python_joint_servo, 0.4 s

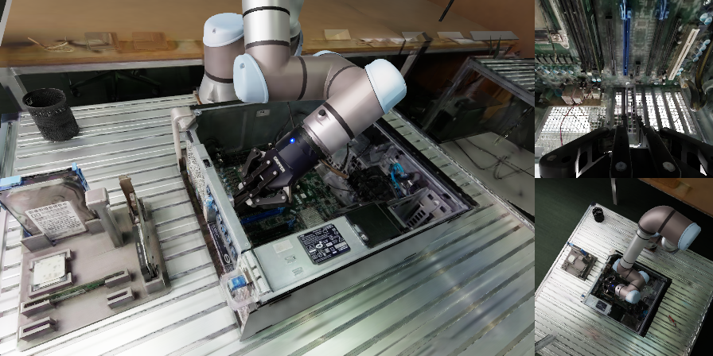R joints 81 -76 128 -154 -137 76, 458 -136 117, 0 -72 -69, 100 0 0, 15. Camera 721 -275 515, -55 39 -73, 43 89 16
arm.servo_j([1.411, -1.323, 2.233, -2.679, -2.385, 1.332])
arm.gripper.move(0.015)

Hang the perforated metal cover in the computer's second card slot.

arm.servo_j([1.405, -1.317, 2.238, -2.698, -2.383, 1.323])
arm.gripper.move(0.000)
